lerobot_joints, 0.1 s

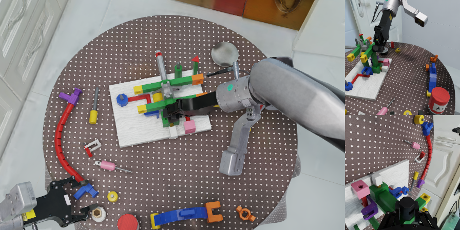R joints 88 34 -112 -77 -34 -43 1, 448 11 126, -2 72 -70, -20 68 71, 24. L joints -34 91 88 -119 -45 -20 -16, 266 180 109, 40 -79 -47, -89 -45 -1, 44. Camera 123 -6 1075, 32 2 -95, 6 -100 0
{"right_j1.pos": 88.3, "right_j2.pos": 33.8, "right_j3.pos": -112.3, "right_j4.pos": -77.4, "right_j5.pos": -34.3, "right_j6.pos": -43.0, "right_j7.pos": 1.4, "right_grip.pos": 34, "left_j1.pos": -34.5, "left_j2.pos": 91.4, "left_j3.pos": 87.8, "left_j4.pos": -118.6, "left_j5.pos": -45.4, "left_j6.pos": -19.7, "left_j7.pos": -15.8, "left_grip.pos": 64}

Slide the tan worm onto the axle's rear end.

{"right_j1.pos": 88.3, "right_j2.pos": 33.8, "right_j3.pos": -112.3, "right_j4.pos": -77.4, "right_j5.pos": -34.3, "right_j6.pos": -43.0, "right_j7.pos": 1.4, "right_grip.pos": 0, "left_j1.pos": -31.6, "left_j2.pos": 91.0, "left_j3.pos": 91.1, "left_j4.pos": -116.1, "left_j5.pos": -43.1, "left_j6.pos": -26.2, "left_j7.pos": -12.6, "left_grip.pos": 65}
